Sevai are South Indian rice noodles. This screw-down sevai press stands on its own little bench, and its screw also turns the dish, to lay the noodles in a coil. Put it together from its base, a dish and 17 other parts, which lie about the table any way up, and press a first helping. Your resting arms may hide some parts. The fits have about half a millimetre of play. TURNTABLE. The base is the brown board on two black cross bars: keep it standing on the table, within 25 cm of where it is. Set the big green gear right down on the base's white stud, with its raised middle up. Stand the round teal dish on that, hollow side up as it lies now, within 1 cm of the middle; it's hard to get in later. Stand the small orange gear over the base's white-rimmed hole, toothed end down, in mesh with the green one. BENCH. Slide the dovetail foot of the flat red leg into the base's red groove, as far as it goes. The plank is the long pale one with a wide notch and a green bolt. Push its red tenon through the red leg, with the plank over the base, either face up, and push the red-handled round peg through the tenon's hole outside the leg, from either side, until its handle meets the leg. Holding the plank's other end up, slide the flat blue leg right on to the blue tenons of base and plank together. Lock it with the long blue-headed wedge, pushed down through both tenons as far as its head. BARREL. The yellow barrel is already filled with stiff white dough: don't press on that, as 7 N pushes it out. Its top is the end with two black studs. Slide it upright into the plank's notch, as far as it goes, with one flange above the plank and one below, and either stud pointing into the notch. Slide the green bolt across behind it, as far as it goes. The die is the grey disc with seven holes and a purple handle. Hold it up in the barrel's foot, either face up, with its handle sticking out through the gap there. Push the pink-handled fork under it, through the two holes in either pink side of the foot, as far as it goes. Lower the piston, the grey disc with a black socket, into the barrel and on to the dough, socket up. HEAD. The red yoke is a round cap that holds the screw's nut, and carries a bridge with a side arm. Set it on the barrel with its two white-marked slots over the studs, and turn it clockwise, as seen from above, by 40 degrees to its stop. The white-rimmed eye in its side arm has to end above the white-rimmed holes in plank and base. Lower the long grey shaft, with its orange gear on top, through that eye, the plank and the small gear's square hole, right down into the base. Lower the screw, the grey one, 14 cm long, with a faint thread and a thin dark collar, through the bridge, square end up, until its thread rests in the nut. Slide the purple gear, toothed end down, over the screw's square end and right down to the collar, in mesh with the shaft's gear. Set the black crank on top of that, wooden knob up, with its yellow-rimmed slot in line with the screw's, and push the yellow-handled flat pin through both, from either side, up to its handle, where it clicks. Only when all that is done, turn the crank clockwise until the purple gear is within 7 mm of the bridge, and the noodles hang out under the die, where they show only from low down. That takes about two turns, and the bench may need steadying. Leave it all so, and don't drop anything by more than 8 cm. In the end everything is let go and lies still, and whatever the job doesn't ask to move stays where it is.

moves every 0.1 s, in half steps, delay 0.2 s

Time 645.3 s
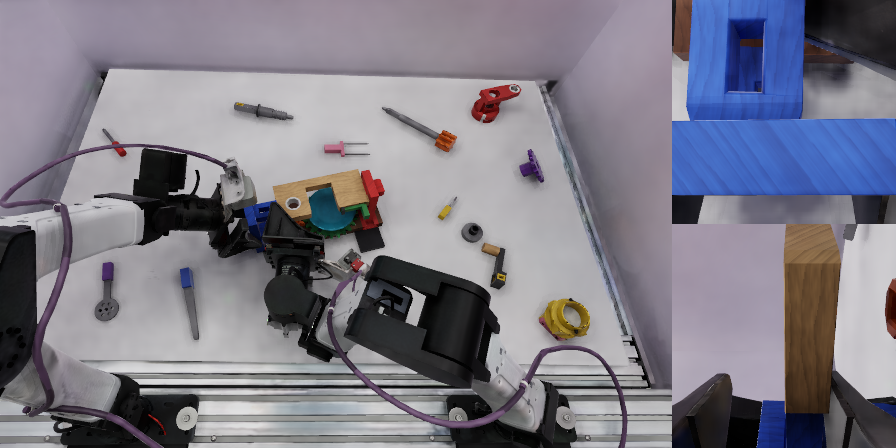C563 R480650336506499600501600501039 L469665333582553522527498404060

L501496504
L501496504
L500498502
L500498502
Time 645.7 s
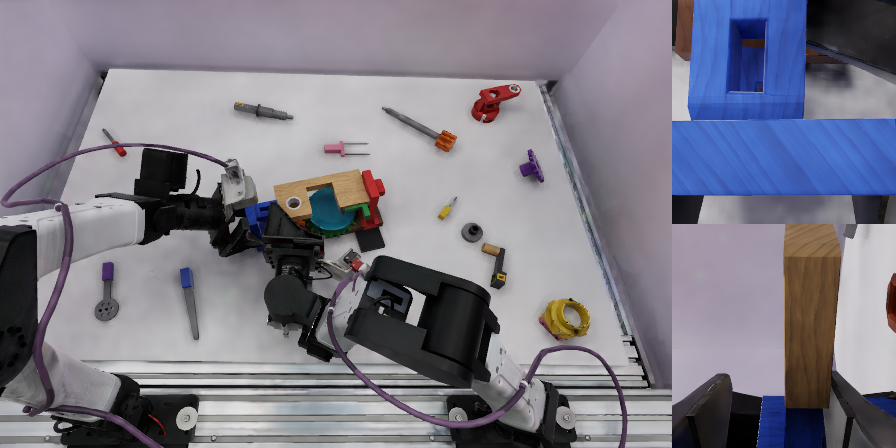C563 R480650335505499600501600501039 L470665333582553523527499404060

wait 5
L491498498
L484498496
L480500495
L476498496500502500490
L472498497
L470498495498504500490
L467502490494506499490
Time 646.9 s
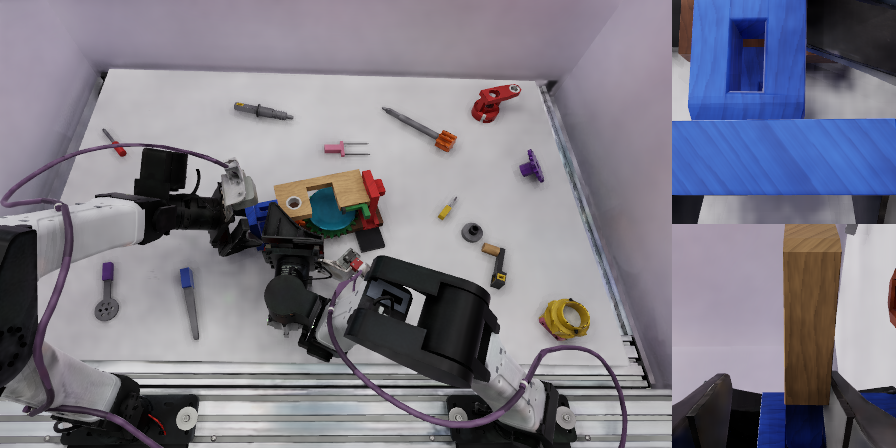C563 R480649335504499600500600501039 L469665334582553523526502404060

R502502501 L471508484492504500490
R502502501 L475518473485502499490
L478526462480500501490
L478528462478498501490
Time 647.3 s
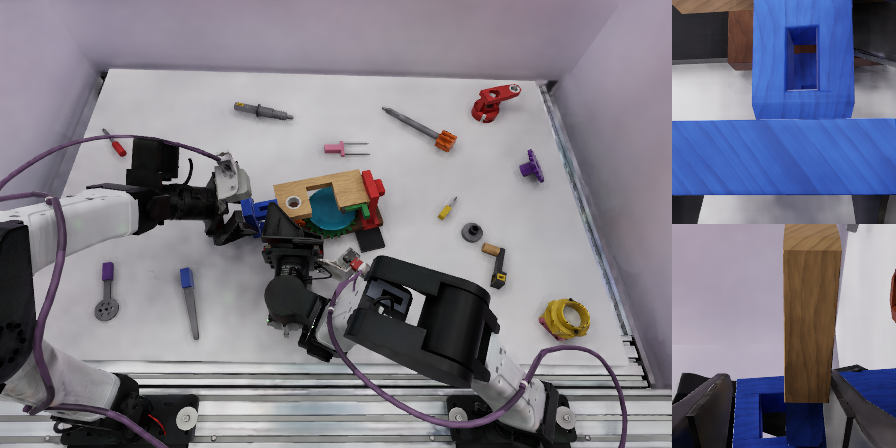C563 R480649335504499600500600501039 L468661338583550525523509403060

L478528462478498501490
L479528464478496501490
L481526466478496501490
L487524466480498501490
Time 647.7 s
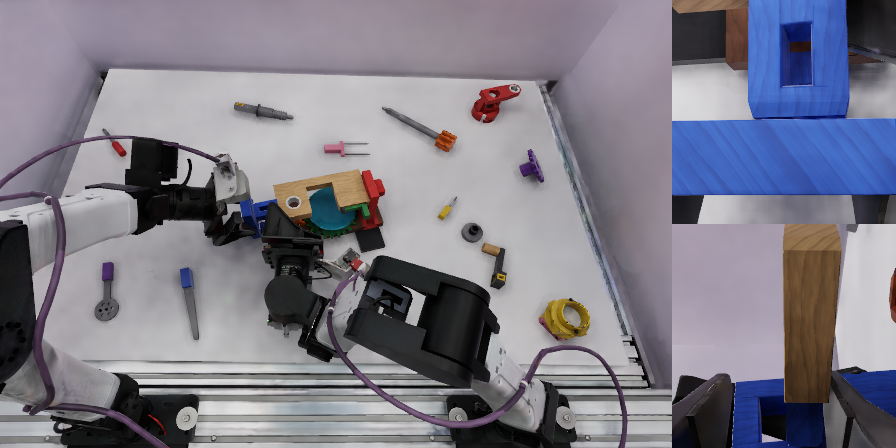C563 R480649335504499600500600501039 L467662338583550524523509403060

L494522468484500502490
L498518474488500501490
L500512484492500502490
L501504494
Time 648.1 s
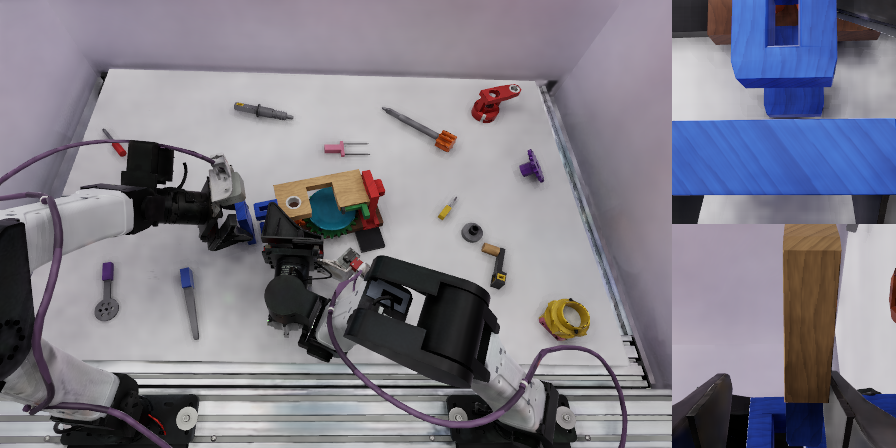C563 R480649335504499600500600501039 L465664335583552522524503403060

hold
L501498504
L501498504
L501498504
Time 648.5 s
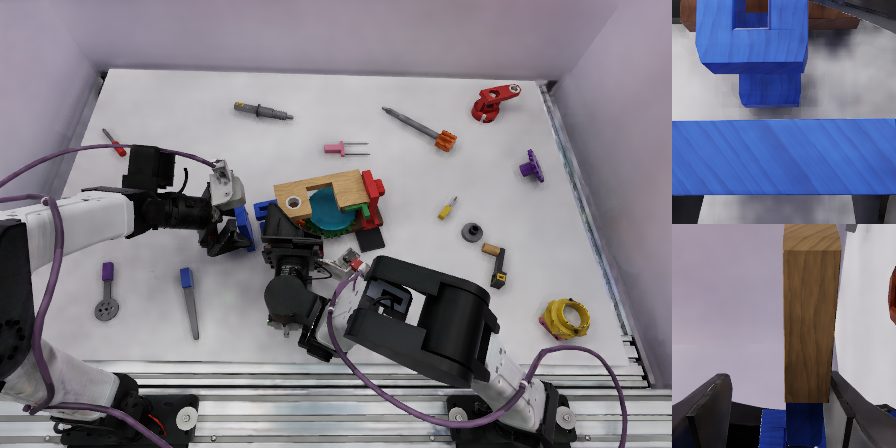C563 R480649335504499600500600501039 L465665333582553520524500403060

L499498504
L499498504
L499498504
L499498504
L499498504
L499498504
L499498504
L499498504
L499498504
L499498504
L499498504
L499498504
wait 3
L505498505
L512498505
L516498506
L516500506
L513500503
L509500502
L504502501
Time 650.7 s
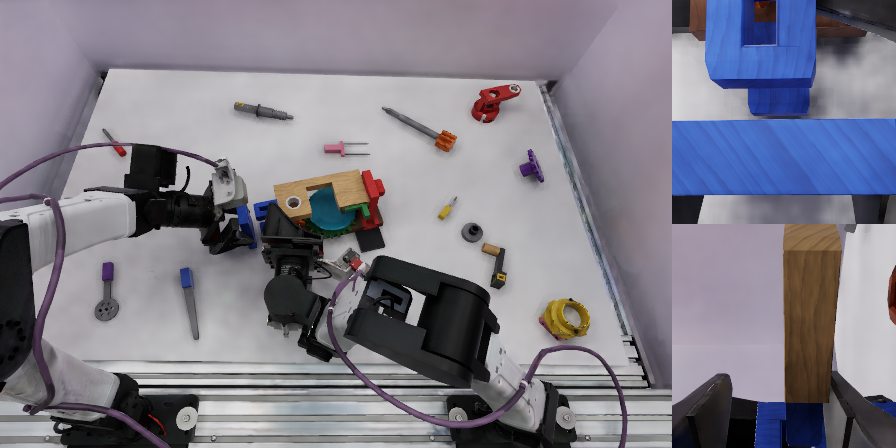C563 R480650335504499600500600501039 L466665334582553521524502403060

L504502501
L506502501
L504502501
L504502501
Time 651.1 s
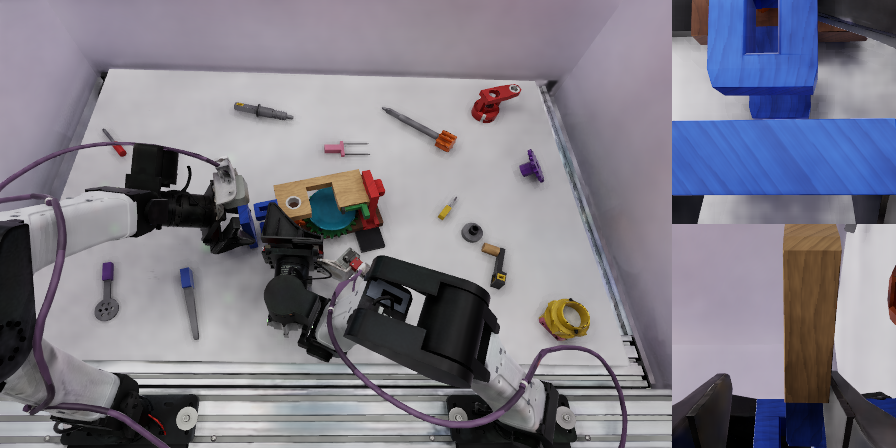C563 R480650335504499600500600501039 L466665334582553522524502403060

hold
hold
hold
hold
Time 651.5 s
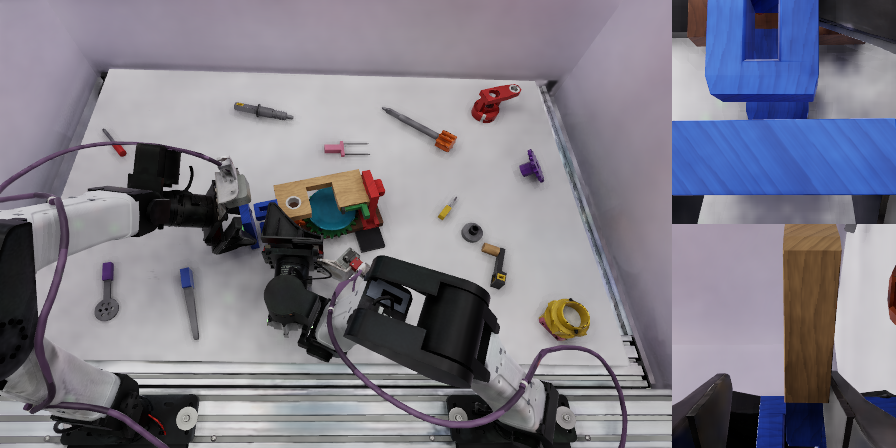C563 R480650335504499600500600501039 L467665334582553521525501403060

R504500501
R509500502
R511500503
R516500504
R514500505
R513500501
R513500501
R513500501
R513500501
R513500501
R511498501
R507492504
R503488503
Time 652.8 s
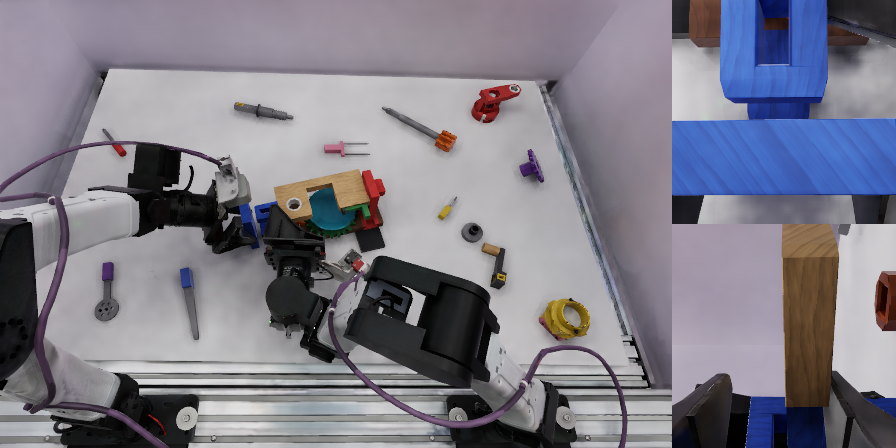C563 R481651335504500600502600500039 L467665335582553521525501403060

R498488500
R498488499
R498488499
R498490499
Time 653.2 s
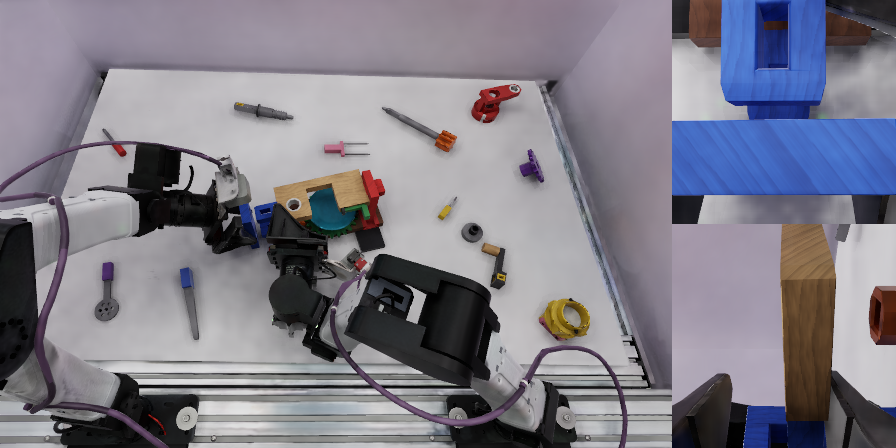C563 R482651336505500600502600500039 L467665335582553521525501403060

R498490499
R498492499
R498496499
hold
hold
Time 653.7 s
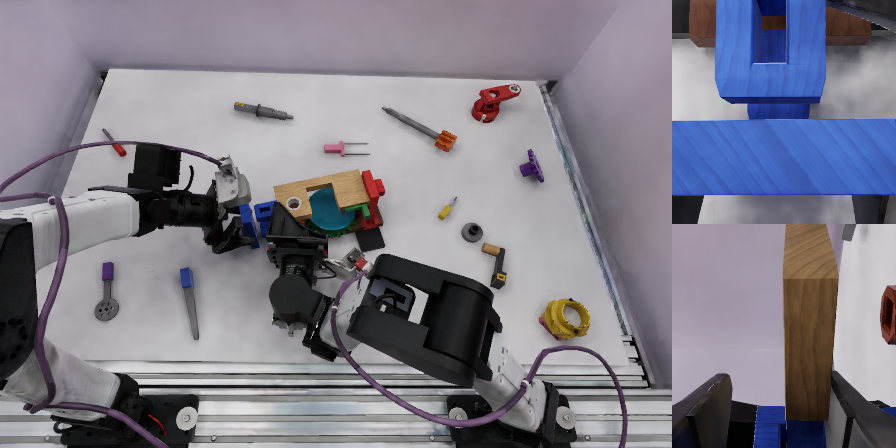C563 R482650336505499600501600501039 L467665335582553521525501403060

hold
hold
hold
hold
hold
hold
R499500502
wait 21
L502500501
L505500503
L505500503
L505500503
hold
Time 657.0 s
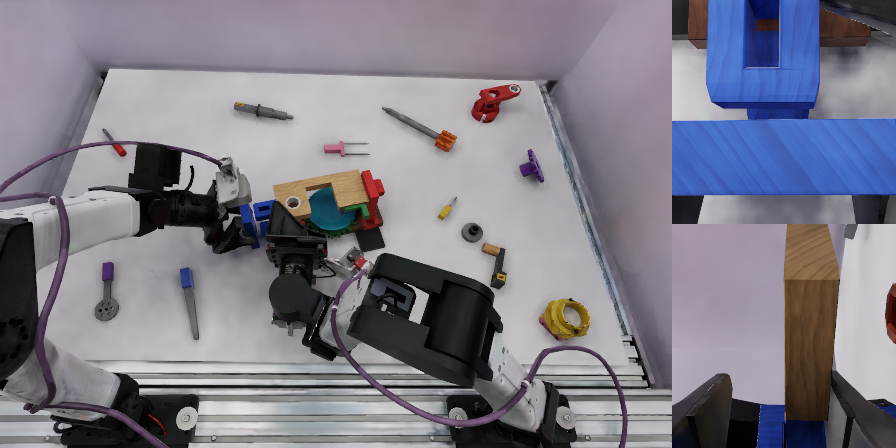C563 R481650336504499600501600501039 L467665335582553521524501403060

hold
hold
hold
hold
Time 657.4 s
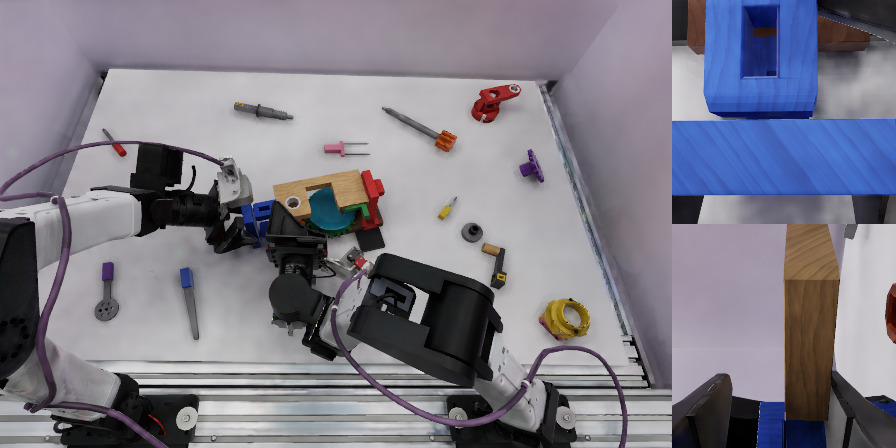C563 R481650336504499600501600501039 L468665335582553521524501403060

hold
hold
hold
hold
L503500503
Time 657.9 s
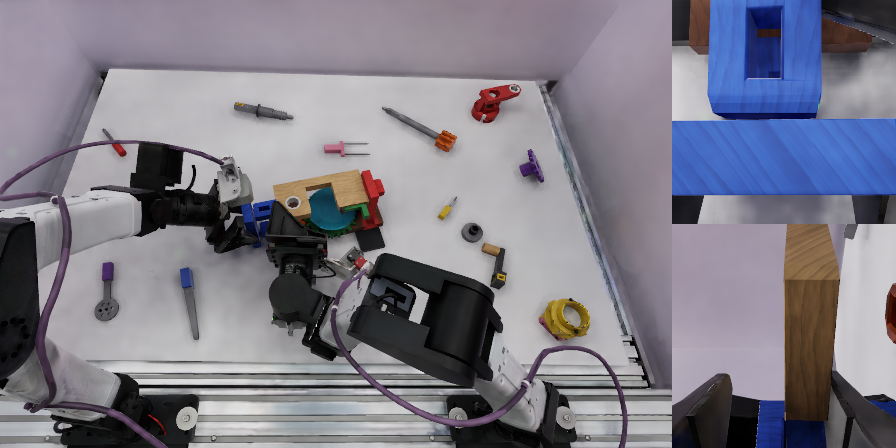C563 R481650336504499600501600501039 L468665335582553521524501403060

L505500505
L510500506
L510500506
L512500505
L510498506
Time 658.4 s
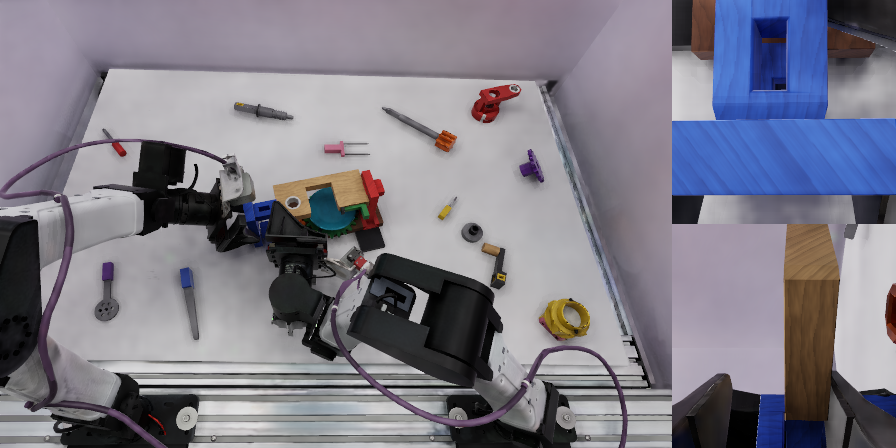C563 R481650336504499600501600501039 L469665335582553521524501403060

L514498505
L516498504
L511498503
L507498502
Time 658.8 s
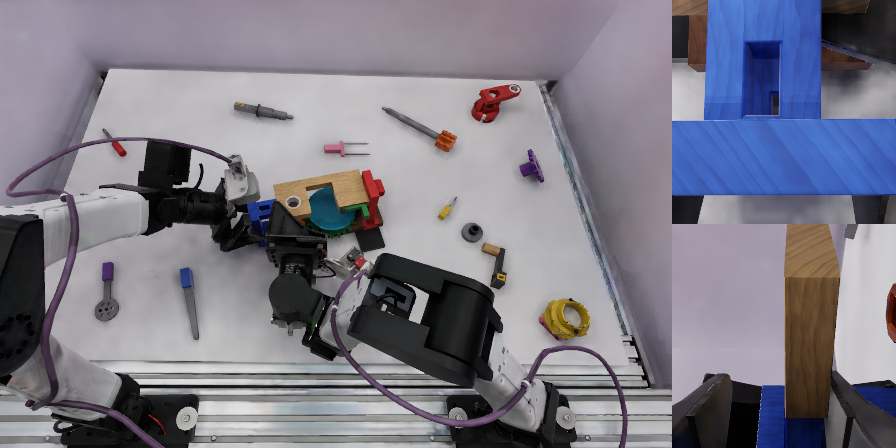C563 R481649336504499600501600501039 L471665336582553521524500403060

hold
hold
hold
R500510492
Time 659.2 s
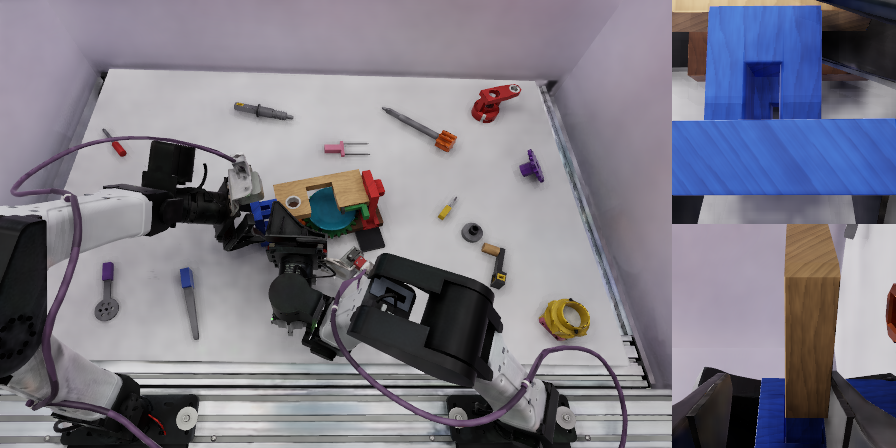C563 R481649336504499600501600501039 L472665336582554521525500403060

R500520484
R499518461
R500518442
R512516431498496490500
R529512433496494483500
R561502456490492469500
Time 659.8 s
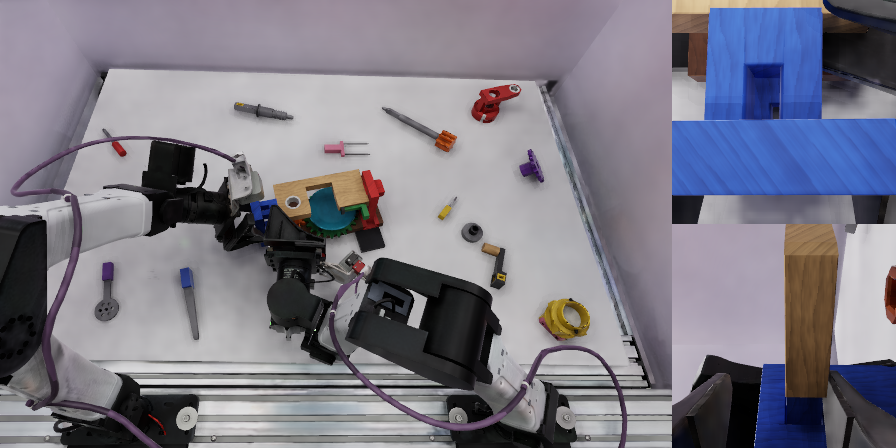C563 R480650332503499600500600501040 L472665336582554521525500403060

R583480477487492462500
R591472484481488457460
R591480486478484452460
R567512490479486458474
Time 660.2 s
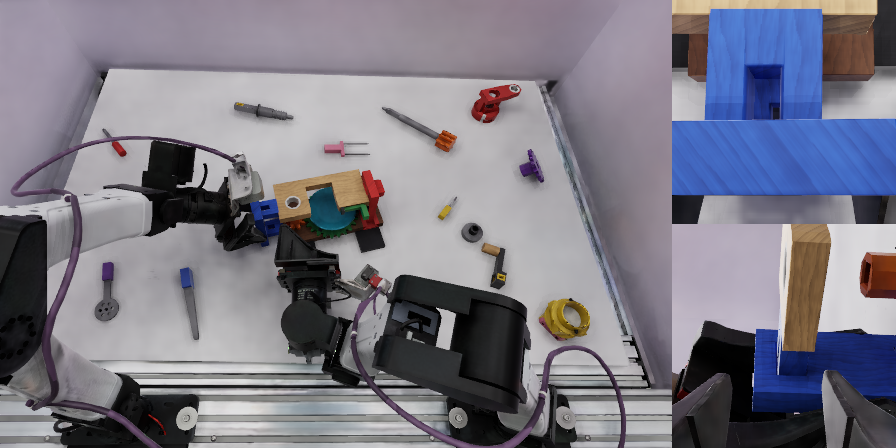C563 R487647325498503600510599498033 L472665336582554521525500403060

R566534484473482451500
R571544480467480448500
R565548480470484452500
R575530479467486457500
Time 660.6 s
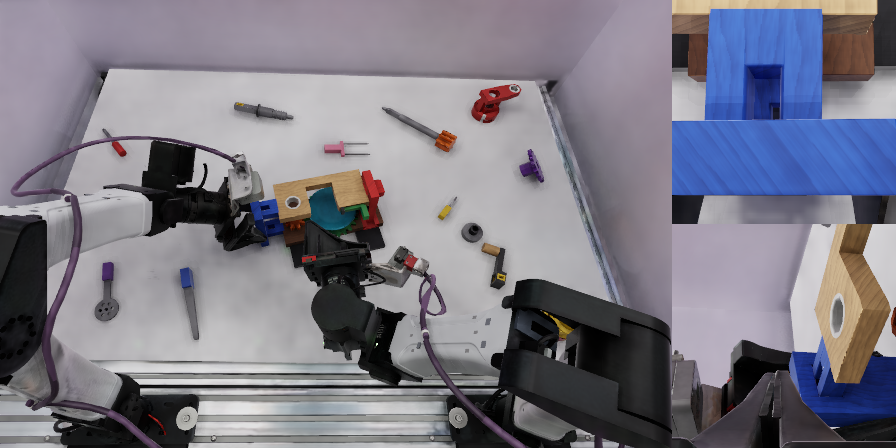C563 R497639324491510599522597492000 L472665336582554521525500403060

R576538475462482454500
R590552472450480448500
R596546472447480451500
R586556473441480455500
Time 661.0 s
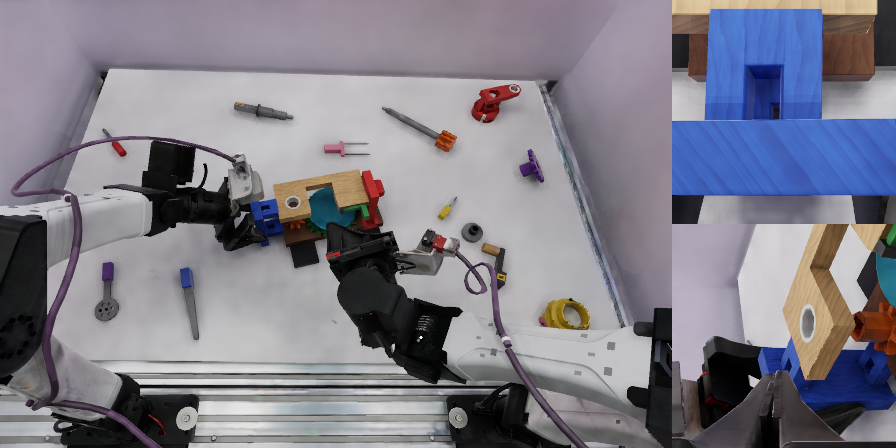C563 R507635322486523596535592483000 L472665336582554521525500403060

R574562474438478458500
R561574481437478462500
R553578483436476466500
R538586495436476473500
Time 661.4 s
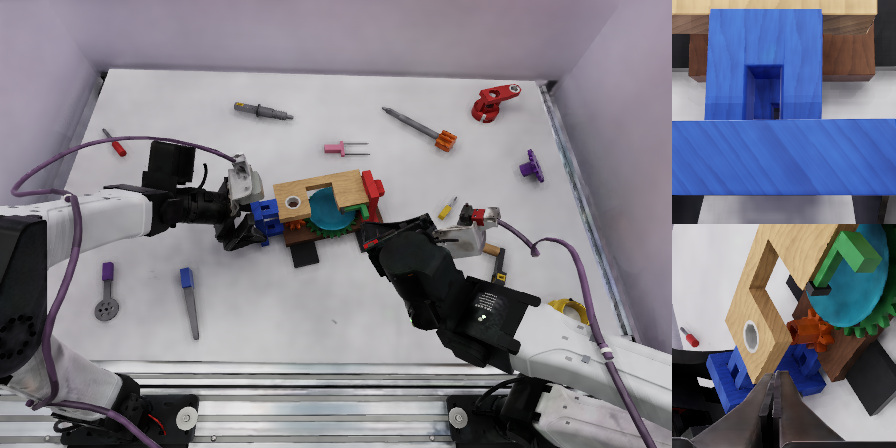C563 R519635322485545588547582467000 L472665336582553521525500403060

R526590506435476479500
R509602520439478486500
R500604527444480491500
R493586522456482496500
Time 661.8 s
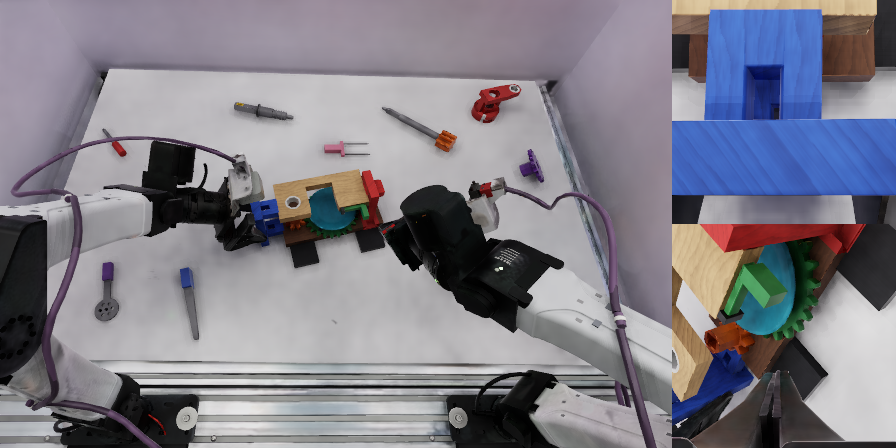C563 R526643325485569571555565449000 L472665336582553521525500403060

R486580526465484500500
R485574531474486502500
R486564528480488501500
R489564521488490501500
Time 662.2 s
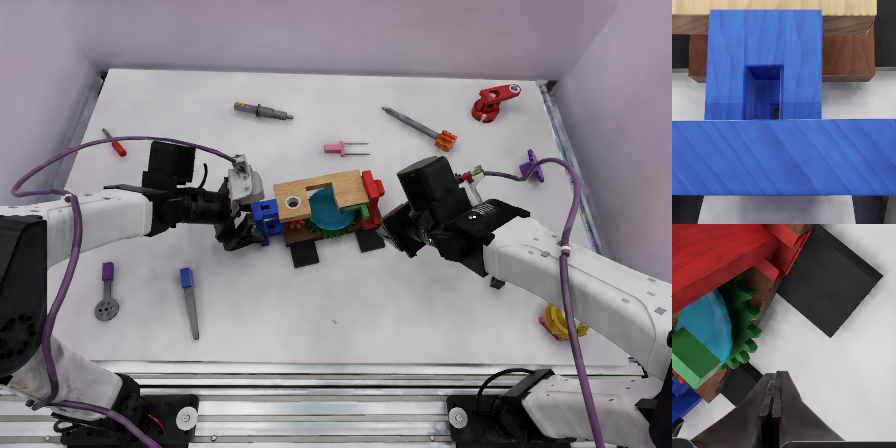C563 R527656330483583553559552438000 L472665336582553521525501403060

R489556515496492501500
R491544513502494501500
R498550509
R504554501
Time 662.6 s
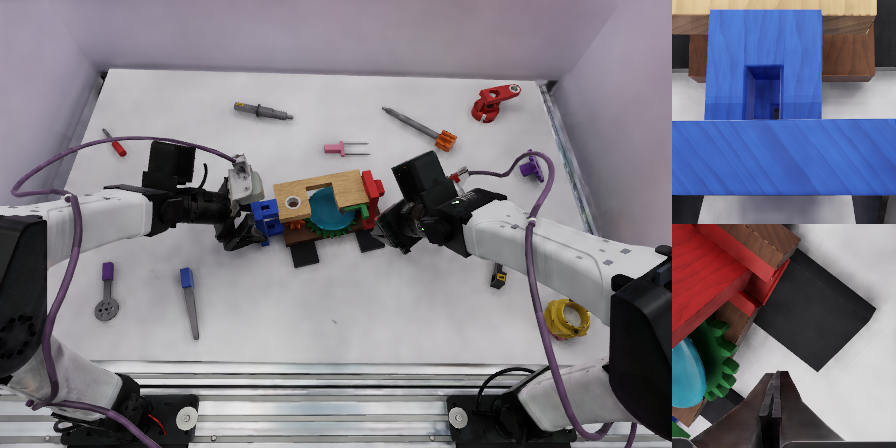C563 R525664333480587546559548435000 L472665336582553521525501403060

R507558496499496494500
R509552496497496495500
R509546496499498494500
R509546496499498494500
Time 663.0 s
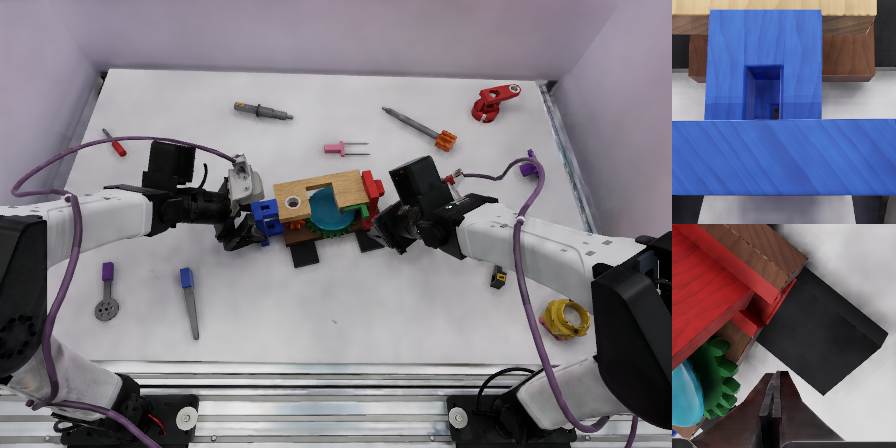C563 R524667334479586547559550436000 L472665336582553521525501403060

R511548493497498495500
R511552493496498493500
R510552491496498493500
R510546491497498495500
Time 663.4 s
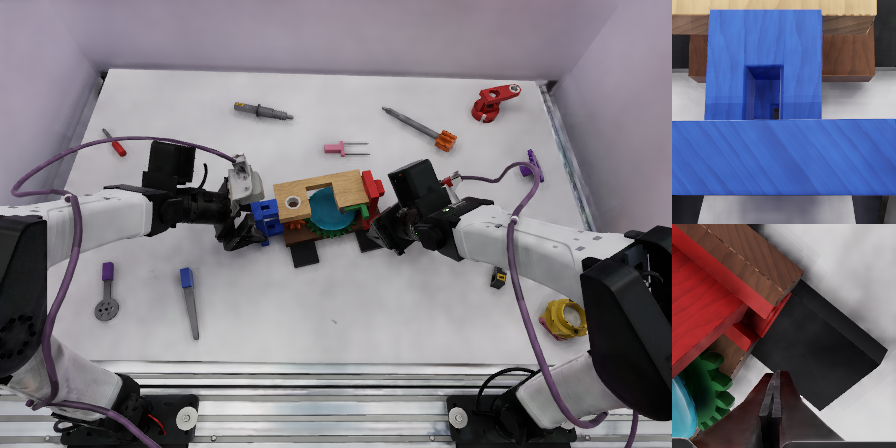C563 R524669335479585548559550437000 L472665336582553521525501403060

R512540491497498495500
R512534491497498495500
R512532491496498493500
R512532489496498493500
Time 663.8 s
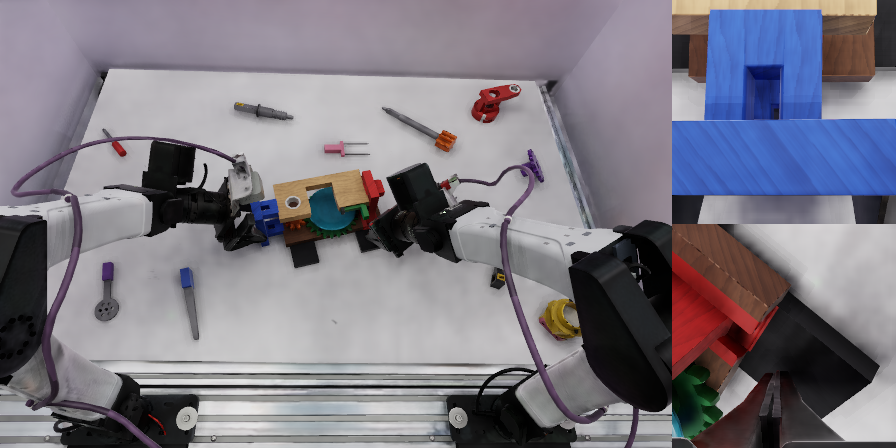C563 R524672335479585548559550437000 L472665336582553521525501403060

R512532489496498493500
R512530489496498493500
R512526489496498493500
R514526488494498493500
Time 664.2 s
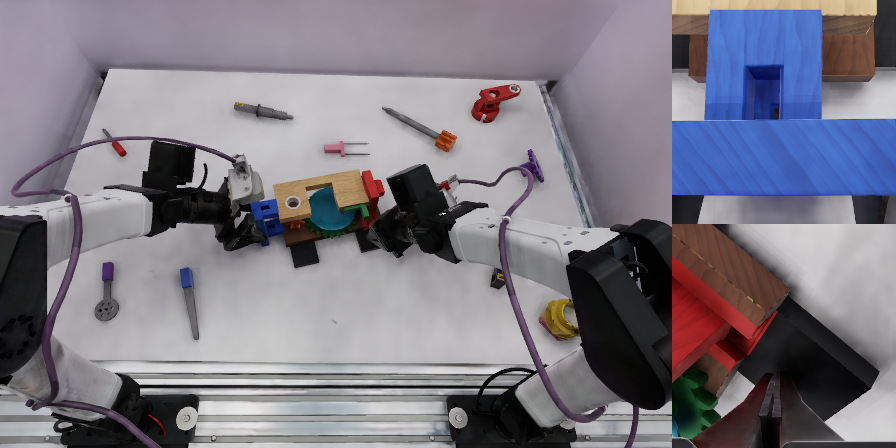C563 R524672335478585548559551437000 L472665336582553521525501403060

R513526486494500493500
R513526486494500491500
R515524486492500492500
R515524484492500492500
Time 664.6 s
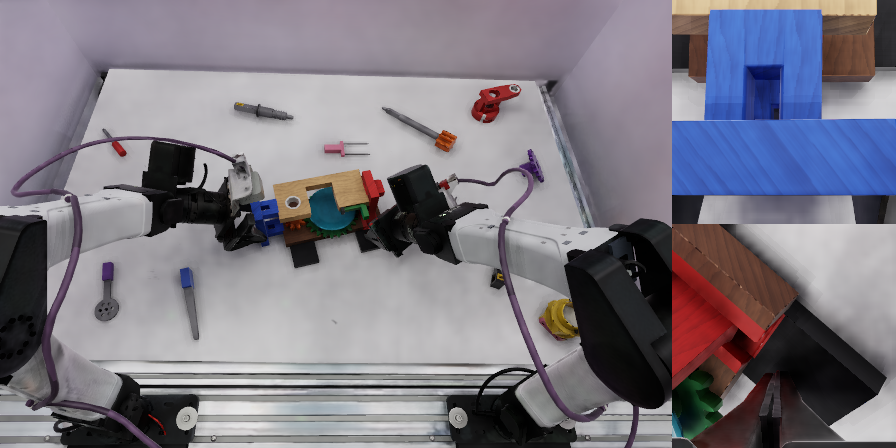C563 R523672336477584549559552439000 L472665336582553521525501403060

R515524484492500492500
R515524484492500492500
R515524484492502492500
R515524484492502492500 L505498503
R515524484492502492500 L509498504
R515524484492502492500 L516498506
R515524484492502492500 L520498507
R515524484492502492500 L525498508
R515524484492502492500 L527498508
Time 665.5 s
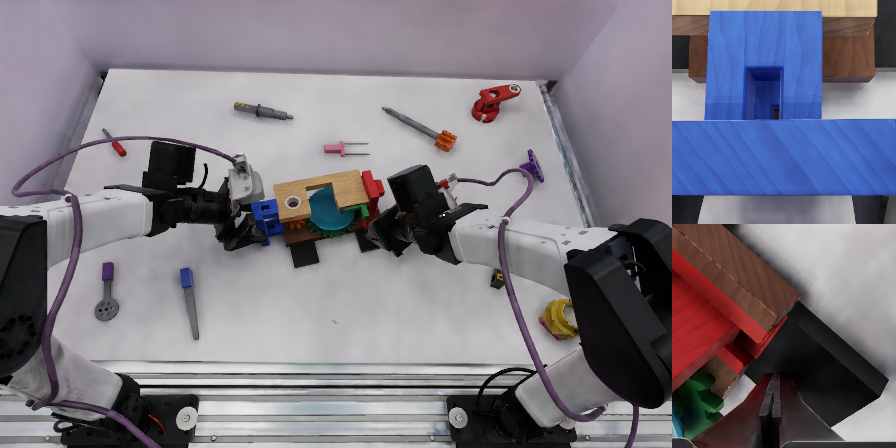C563 R523672336477584550559553439000 L472665336582554521525500403060

R515524484492502492500 L522498507
R515524484492502492500 L518498506
R515524484492502492500 L518498506
R515524484492502492500 L517498504
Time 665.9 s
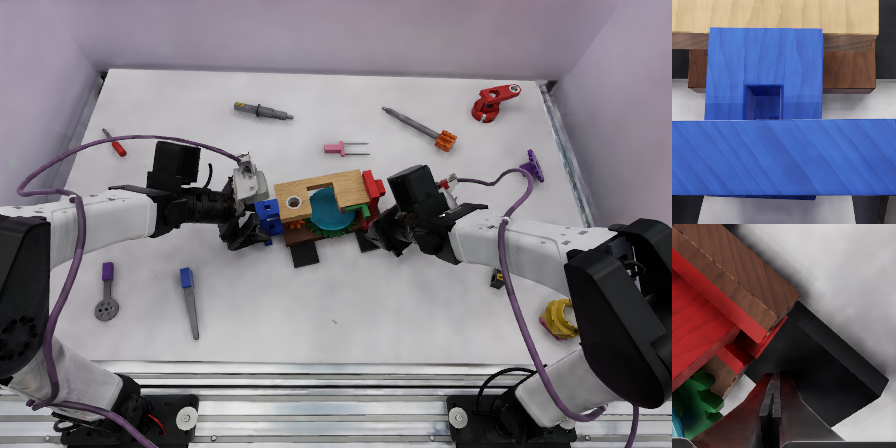C563 R523672336477584550559553439000 L473665336581554522526501403060

R515524484492502492500 L517498504
R515524484492502492500 L516498504
R515524484492502492500 L514498505
R515524484492502492500 L509498504
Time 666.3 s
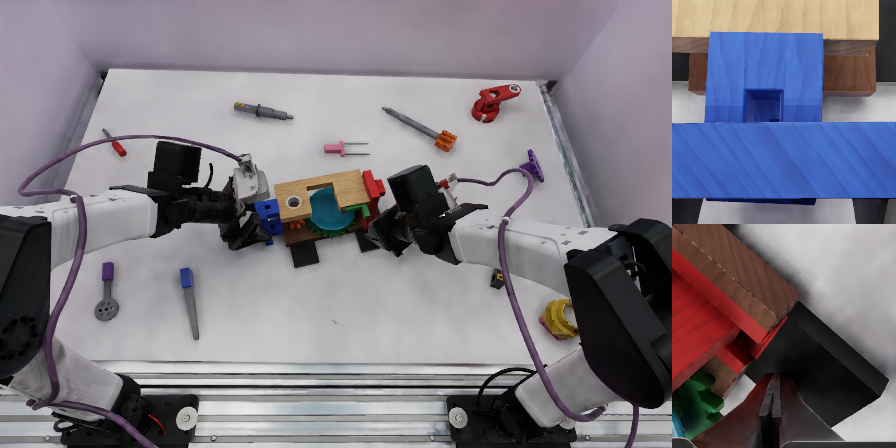C563 R523672336477584550559553439000 L474665337581554522526501403060

R515524484492502492500
R515524484492502492500
R515524484490502492500 L494498499
R515524484492502492500 L494498499
